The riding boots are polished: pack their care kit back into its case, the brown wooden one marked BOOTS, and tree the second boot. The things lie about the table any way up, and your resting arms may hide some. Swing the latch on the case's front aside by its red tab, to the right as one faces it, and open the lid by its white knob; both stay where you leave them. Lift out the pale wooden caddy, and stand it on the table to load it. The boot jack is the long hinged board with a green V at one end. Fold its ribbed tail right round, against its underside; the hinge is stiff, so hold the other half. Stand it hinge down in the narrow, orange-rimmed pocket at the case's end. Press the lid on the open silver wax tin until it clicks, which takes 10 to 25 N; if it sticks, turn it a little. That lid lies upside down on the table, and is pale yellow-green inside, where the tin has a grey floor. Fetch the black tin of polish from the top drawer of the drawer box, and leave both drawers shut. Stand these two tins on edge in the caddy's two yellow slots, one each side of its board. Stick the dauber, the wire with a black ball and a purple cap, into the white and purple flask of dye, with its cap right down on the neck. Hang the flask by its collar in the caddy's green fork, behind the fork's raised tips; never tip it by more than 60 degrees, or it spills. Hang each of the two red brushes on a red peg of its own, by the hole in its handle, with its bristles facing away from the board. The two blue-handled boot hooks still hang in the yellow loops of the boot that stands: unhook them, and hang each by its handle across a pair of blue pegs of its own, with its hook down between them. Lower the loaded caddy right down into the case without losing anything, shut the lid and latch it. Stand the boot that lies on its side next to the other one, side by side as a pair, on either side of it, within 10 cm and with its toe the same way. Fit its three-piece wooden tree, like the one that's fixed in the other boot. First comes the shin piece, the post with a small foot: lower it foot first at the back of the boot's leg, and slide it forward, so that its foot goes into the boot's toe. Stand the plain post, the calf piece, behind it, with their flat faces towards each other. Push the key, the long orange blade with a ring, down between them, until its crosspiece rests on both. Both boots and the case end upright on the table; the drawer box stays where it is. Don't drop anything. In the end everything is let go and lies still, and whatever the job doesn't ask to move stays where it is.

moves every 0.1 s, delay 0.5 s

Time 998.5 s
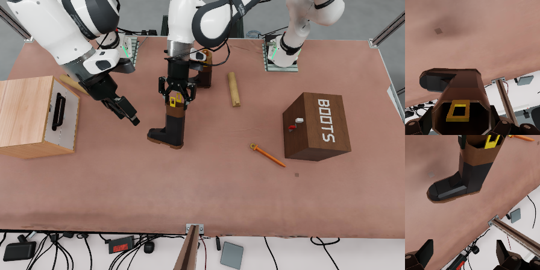C571 R441638306530587462576454454088e371567439 L473657330487575435594488467075e588581421

R502500497 L536517546518490499490
R502500497 L536518548518490499490
R502500497 L535518549518490499490
R502500497 L535518551518490499490
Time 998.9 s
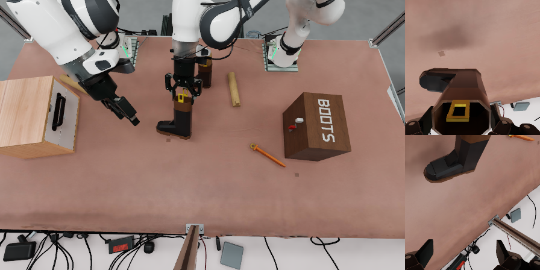C571 R441638306530587462576454454088e371567439 L478662338491583445596493473075e591579423

R502500497 L534518552518491499490
R502500497 L534517553518491499490
R502500497 L534517552518491499490
R502499497 L528511541514492499490
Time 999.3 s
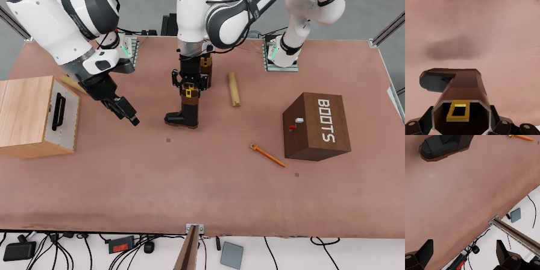C571 R441638306530587462576454454088e371567439 L486668350495592460598498482075e594576425

R502499498 L526511538512493499490
R501499499 L524510535511493499490
L522510535512494499490
L521509533511494499490
